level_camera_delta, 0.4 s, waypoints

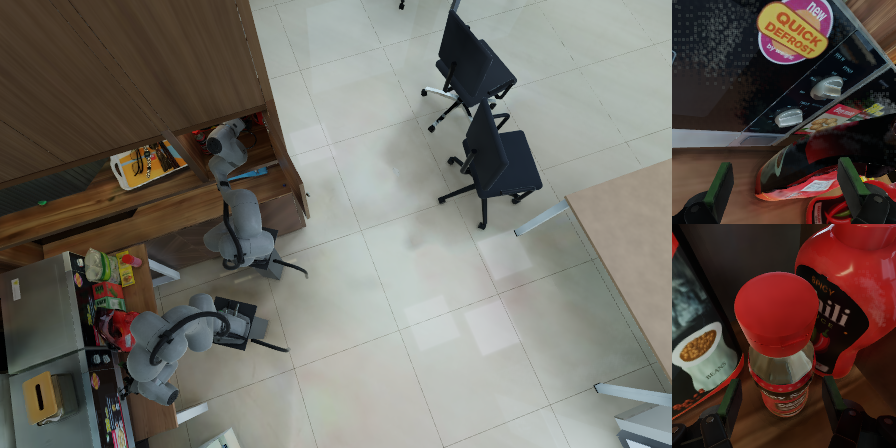R -456 1584 1024, 11 62 78, 99 0 -14, 74. L -1021 1935 -132, -89 34 30, 0 -66 75, 91. Camera 2121, 0 95 30, 100 0 0

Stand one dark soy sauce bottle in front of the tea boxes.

R504495525501501500499 L500500500500500500500
